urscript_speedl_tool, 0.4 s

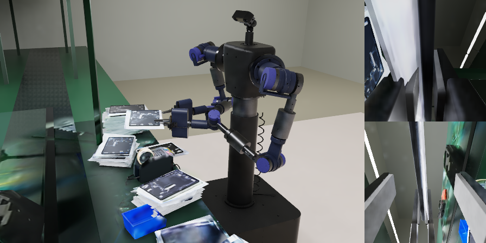R -98 649 1850, -86 1 -51, 1 100 1, 46. L -135 645 1762, -98 1 18, -1 -100 0, 8. Camera 930, 0 34 94, 100 0 0

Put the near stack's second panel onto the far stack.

speedl(in_tool([0.011, -0.005, 0.114, 0.02, 0.00, 0.00]), a=5) # right
rq_move(126) # right
speedl(in_tool([0.000, 0.000, 0.000, 0.00, 0.00, 0.00]), a=5) # left
rq_move(255) # left
